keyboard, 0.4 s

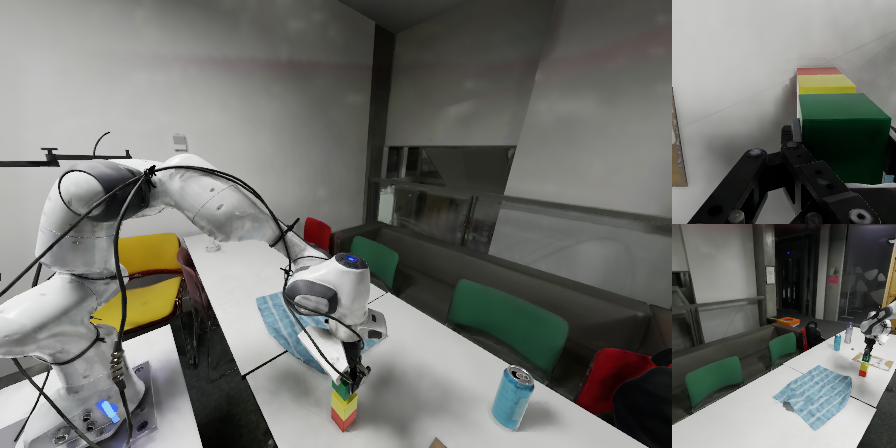R 36 554 413, -1 100 -1, -66 0 75, 50. Camera 708, 1 31 95, 100 -3 0

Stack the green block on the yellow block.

> a1 x40
